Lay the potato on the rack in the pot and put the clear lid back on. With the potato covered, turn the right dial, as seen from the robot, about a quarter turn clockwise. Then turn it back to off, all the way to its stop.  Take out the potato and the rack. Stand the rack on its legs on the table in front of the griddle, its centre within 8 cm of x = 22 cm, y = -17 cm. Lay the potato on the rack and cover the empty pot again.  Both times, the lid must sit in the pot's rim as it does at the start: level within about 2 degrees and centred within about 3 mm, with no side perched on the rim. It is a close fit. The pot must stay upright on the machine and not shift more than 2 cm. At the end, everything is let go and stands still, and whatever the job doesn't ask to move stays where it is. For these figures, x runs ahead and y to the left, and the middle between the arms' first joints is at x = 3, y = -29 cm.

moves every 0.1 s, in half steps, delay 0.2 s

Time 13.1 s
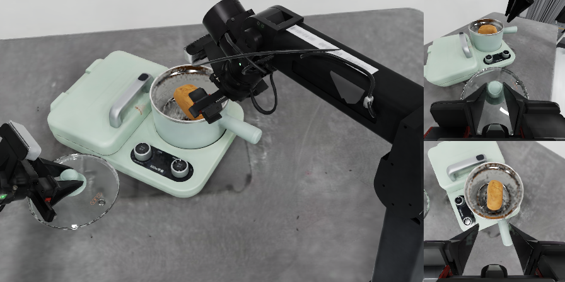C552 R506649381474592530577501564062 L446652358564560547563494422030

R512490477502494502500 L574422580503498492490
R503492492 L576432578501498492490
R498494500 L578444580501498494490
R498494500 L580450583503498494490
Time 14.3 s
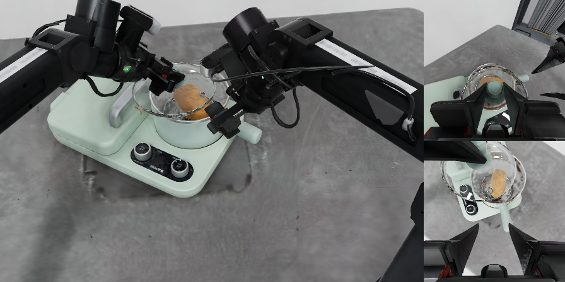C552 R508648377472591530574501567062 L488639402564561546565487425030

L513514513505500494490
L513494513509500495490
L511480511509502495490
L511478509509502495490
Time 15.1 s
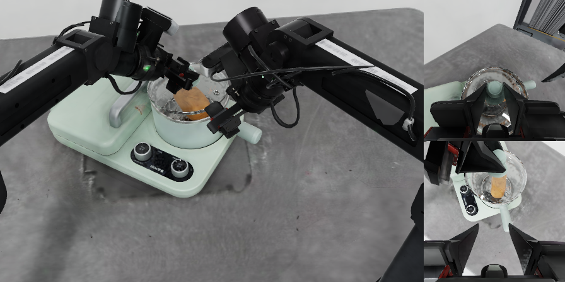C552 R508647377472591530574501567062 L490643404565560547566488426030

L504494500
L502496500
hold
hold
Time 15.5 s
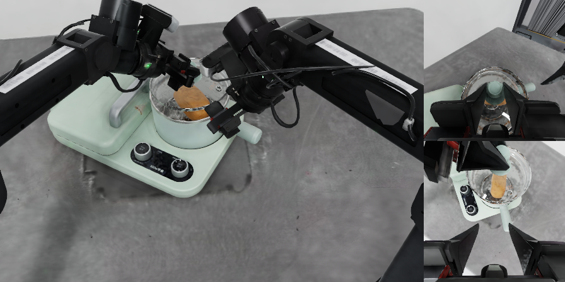C552 R508647377472591530574501567062 L491642405566559547565488425030

hold
L498510500
L498520500
L496524500
L496518502
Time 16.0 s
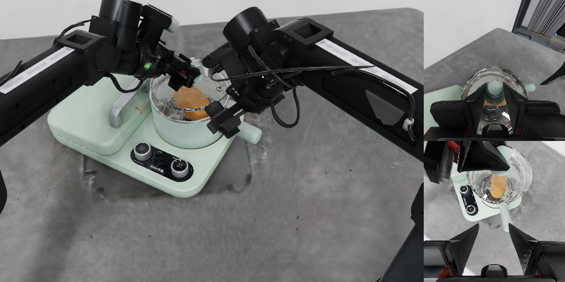C552 R508647377472591530574501567062 L491644405566559547565487425030

L493508507
L493504509
L493508507506504505490
L498514504509508509490
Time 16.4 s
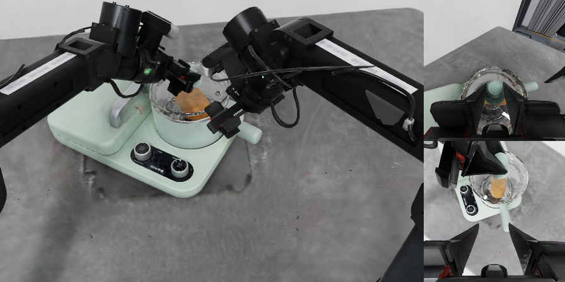C552 R508647377472591530574501567062 L490646405566558547565487425030

L502516498513512511490
L505520494515512512490
L502516496509506509490
L498508500503502506490
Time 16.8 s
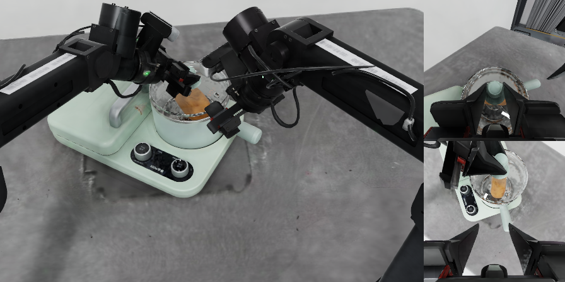C552 R508647377472591530574501567062 L491647405567558547560496420030

L496506502
L496506500
L496506502
L496506502
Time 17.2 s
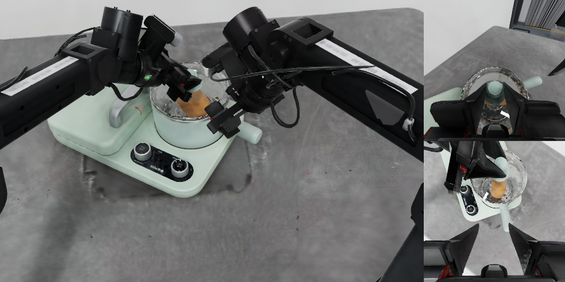C552 R508647377472591530574501567062 L491647405567558547559497419030

L498506502
L498506500
L498506500
L498506500
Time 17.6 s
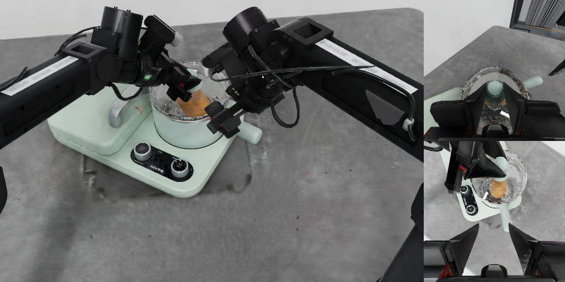C552 R508647377472591530574501567062 L491647405566559547559498419030

L498506500
L498506500
L498504500
L498504500
L498504500
L498504500
L498504500
L498504500
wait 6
L498502500500500500520
L498502500500500500520
L500500500500500500517
L506494497
L506494497
L506494497
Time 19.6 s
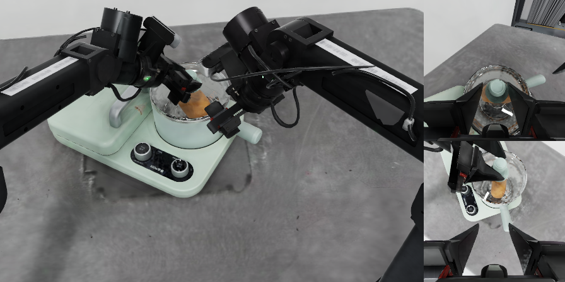C552 R508647377472591530574501567062 L490649405565560548560499420049

L506496499
L474476479500500498506
L442456460500500498506
R469522491498502500500 L402456452
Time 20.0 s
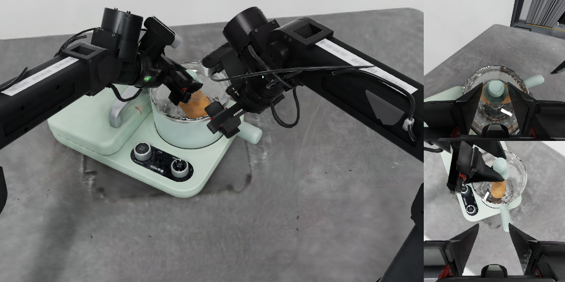C552 R508647377472591530574501567062 L489648403566560546559497419051

R438542481496506498500 L384472452
R412564475493510493494 L374494451
R408572474491514491494 L377494449
R421572484495514493493 L379490447
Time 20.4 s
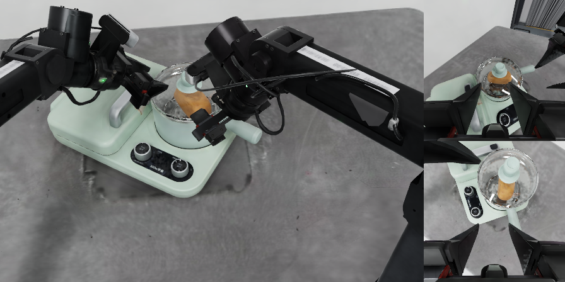C552 R498654373473592527575502567059 L468641395566558548561497420054

R437570489496512496500 L381490445
R464562500498510496500 L381492443
R485558509500508498500 L381492441
R497552512 L393492445
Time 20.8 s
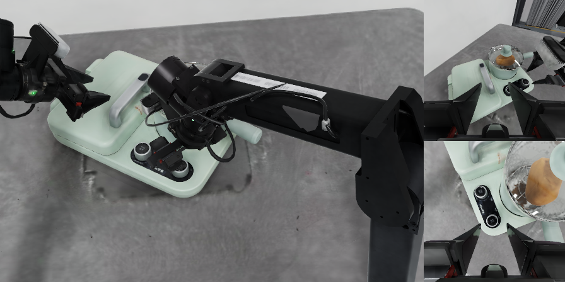C552 R484667370477594524577502563053 L443639386565558549561497421054

R499550512 L403492448
R501532508 L430490459
R502516504 L449492467
R504506502500502498460 L478496480
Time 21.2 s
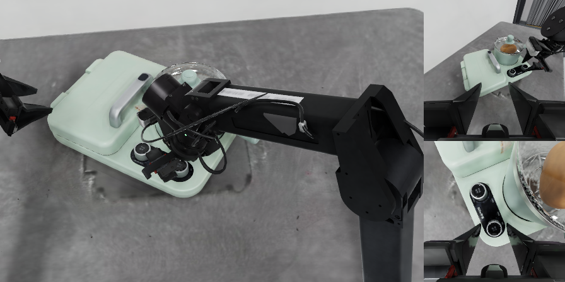C552 R483675371477594525578502562053 L422637378565558548561497421054

R506508503500502496460 L495498487
R506508503500502496462 L505498492
R504508500500502496468 L505496494
R504508500500502498468 L505498494
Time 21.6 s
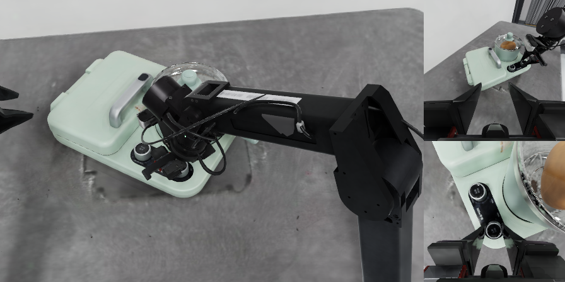C552 R483675371477594525578502562033 L420637377566558548560498420054

R504506502500502498468 L505496494
R504506500 L502498496
R504506500 L502498496
R504506500
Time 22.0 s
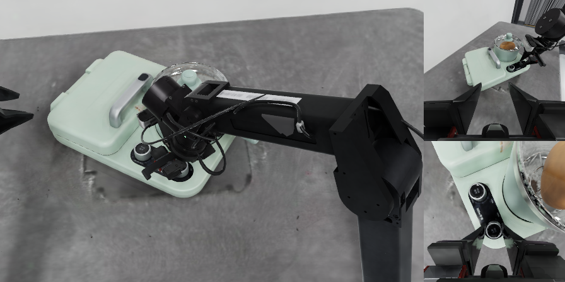C552 R483675371477594526579502562033 L421637376567558547559497420054

R504506500
R504506500
R504506500
R502504500500516498490
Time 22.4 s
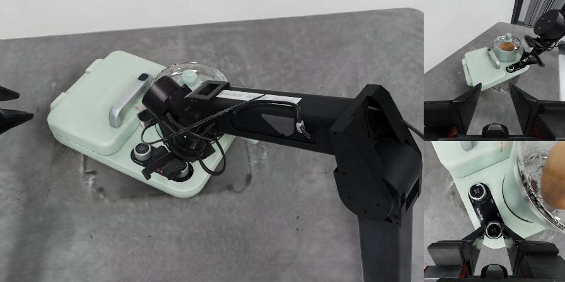C552 R483675371477594526579502562033 L421636376567558547559497420054

R502502500500532498490
R504504500500548498490
R504504502500556498490
R506504503500564498490
R504504502500570498490
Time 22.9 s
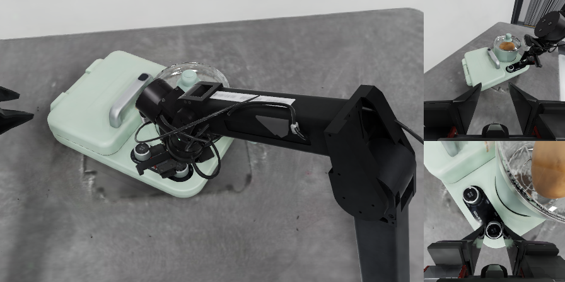C552 R483675371487594531594502534033 L421636376567558547559497420054

R504504502502574500490
R502504502502574500490
R502504502502576500490
R500504500502576500490
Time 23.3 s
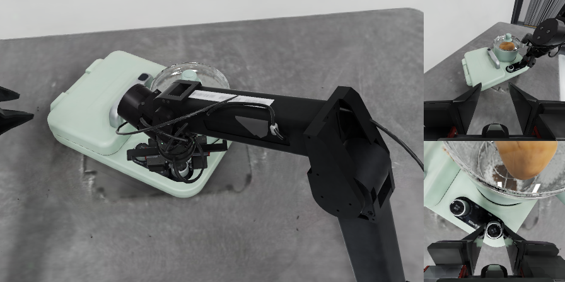C552 R484675372501594533600500495033 L421636376567558547559497420054

R498504500502574502490
R498504502504572502490
R496504502504568502490
R494504501504564502490
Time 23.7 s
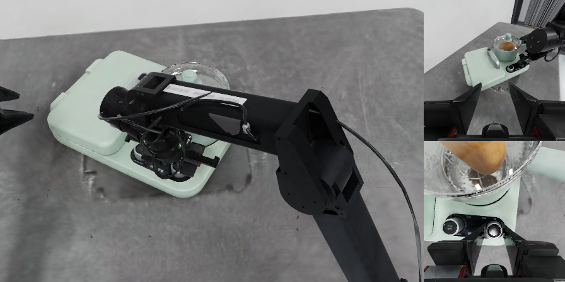C552 R485675372518594528587499450033 L421636376567558547559497420054

R494504501504554502490
R492504503504548504490
R492504503504530504490
R490504503503512506490
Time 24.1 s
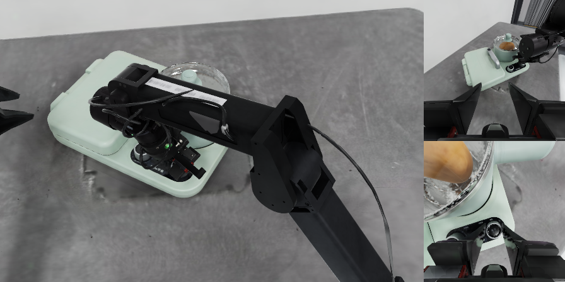C552 R485675371528594521564498423033 L421636376567558547559497420054

R489504505501504506490
R489504505501504506490
R489504505501502506490
R488504503
